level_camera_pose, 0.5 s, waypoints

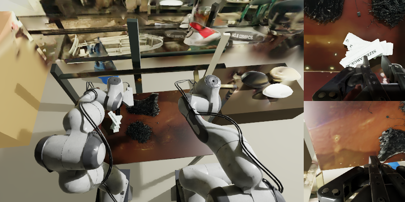R 217 915 524, -13 96 24, -99 -12 -5, 2. L -225 1066 536, -10 99 -4, 13 -3 -99, 27. Camera 1247, 1 86 51, 100 -1 0
R554729381487596524401488495002 L444767384490599496513497401027

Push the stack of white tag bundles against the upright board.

R515745413470595492405469491002 L449789383488599491560500420028
